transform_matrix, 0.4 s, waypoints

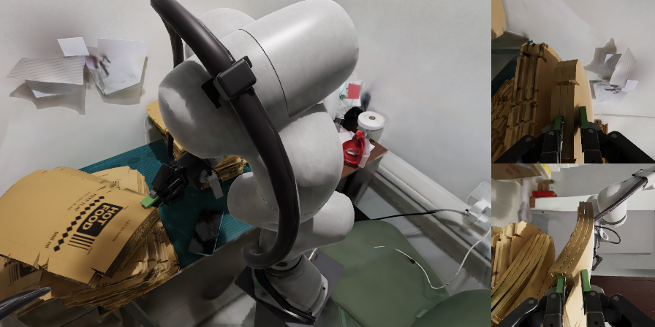R 286 -153 264, 2 99 -13, 2 13 99, 22. L 488 124 254, 76 -63 -16, 13 -9 99, 22. Camera -122 4 795, 42 -55 -72, -79 -61 0
right matrix: -1.000 0.015 0.017 0.286 0.018 0.133 0.991 -0.153 0.013 0.991 -0.133 0.264; gripper: 0.022
left matrix: 0.633 0.131 0.763 0.488 0.774 -0.095 -0.625 0.124 -0.009 0.987 -0.161 0.254; gripper: 0.022

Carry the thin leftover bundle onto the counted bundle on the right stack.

right matrix: -0.994 0.018 0.106 0.298 0.107 0.139 0.984 -0.189 0.003 0.990 -0.141 0.263; gripper: 0.000
left matrix: 0.688 0.101 0.718 0.506 0.725 -0.091 -0.682 0.077 -0.004 0.991 -0.136 0.264; gripper: 0.000
